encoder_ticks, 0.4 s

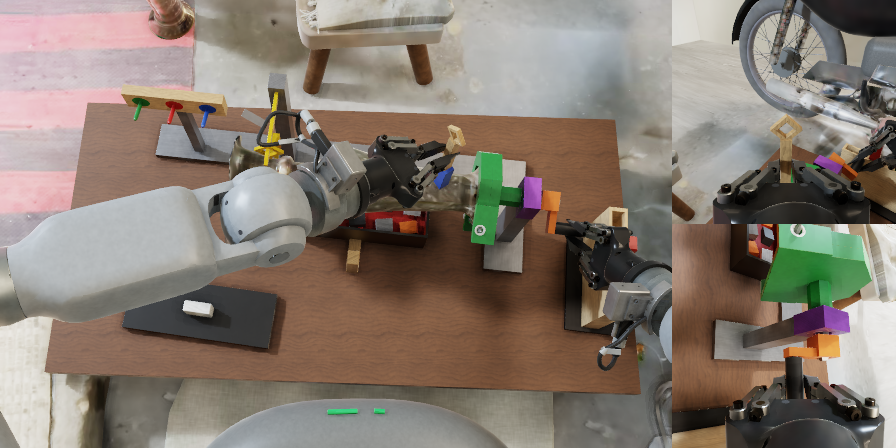R joints -74 33 20 110 -25 -14 -34, 461 -297 296, 63 25 -73, 76 -6 64, 19. L joints -4 -47 61 -106 -71 16 -11, 511 -99 446, 49 -74 -47, -83 -56 0, 12. Camera 135 35 1289, 31 1 -95, 4 -100 0
1205,2423,2279,3301,1769,1891,1665,19,1998,1508,2740,838,1241,2229,1921,12

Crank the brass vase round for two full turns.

1219,2398,2312,3333,1798,1874,1619,15,1998,1508,2740,838,1241,2229,1921,0
